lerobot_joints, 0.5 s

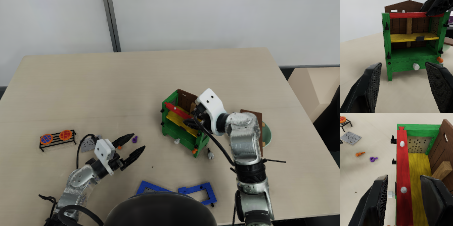R joints -61 -24 0 3 -9 66 66, 402 -73 173, 56 66 -51, 76 -65 -1, 35. L joints -23 37 -14 7 -39 -6 -35, 352 77 125, 64 -76 9, -76 -64 0, 49. Camera 19 2 671, 63 -3 -78, -2 -100 2
{"right_j1.pos": -60.6, "right_j2.pos": -24.1, "right_j3.pos": -0.4, "right_j4.pos": 2.7, "right_j5.pos": -9.4, "right_j6.pos": 66.5, "right_j7.pos": 66.0, "right_grip.pos": 42, "left_j1.pos": -22.6, "left_j2.pos": 37.0, "left_j3.pos": -14.0, "left_j4.pos": 7.3, "left_j5.pos": -39.3, "left_j6.pos": -5.8, "left_j7.pos": -35.3, "left_grip.pos": 60}

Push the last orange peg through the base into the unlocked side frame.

{"right_j1.pos": -61.1, "right_j2.pos": -25.4, "right_j3.pos": -0.5, "right_j4.pos": 1.3, "right_j5.pos": -9.2, "right_j6.pos": 67.9, "right_j7.pos": 67.1, "right_grip.pos": 44, "left_j1.pos": -20.9, "left_j2.pos": 37.9, "left_j3.pos": -13.9, "left_j4.pos": 2.8, "left_j5.pos": -39.8, "left_j6.pos": -2.0, "left_j7.pos": -30.4, "left_grip.pos": 51}
